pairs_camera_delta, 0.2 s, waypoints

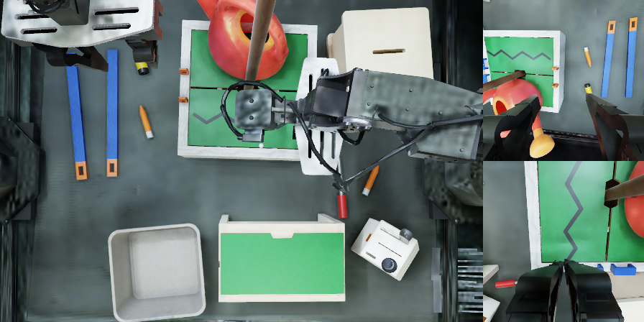R 95 -55 552, -12 1 99, 3 -100 1, 0. L -141 -121 430, 13 8 99, -99 1 13, 57. Camera 701, 3 -3 -100

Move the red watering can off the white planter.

R: position x=+2 y=-12 z=-10 rotation rx=-0.8 ry=+4.9 rz=-0.2 | L: position x=+11 y=-22 z=-30 rotation rx=-3.4 ry=+0.2 rz=-9.0 grip=-1
